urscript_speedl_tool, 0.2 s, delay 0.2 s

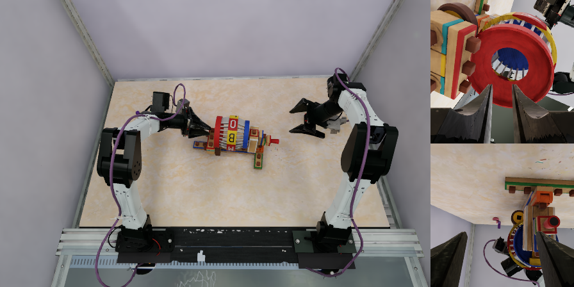R 270 830 568, -46 88 14, -15 8 -99, 83. L -63 825 537, 93 35 13, 30 -91 27, 22. Camera 959, -3 87 50, 100 4 0

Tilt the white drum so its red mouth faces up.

speedl(in_tool([0.131, -0.135, 0.022, 0.17, 0.85, -0.07]), a=5) # right
rq_move(36) # right
speedl(in_tool([0.000, 0.000, 0.000, 0.00, 0.01, 0.02]), a=5) # left
rq_move(196) # left
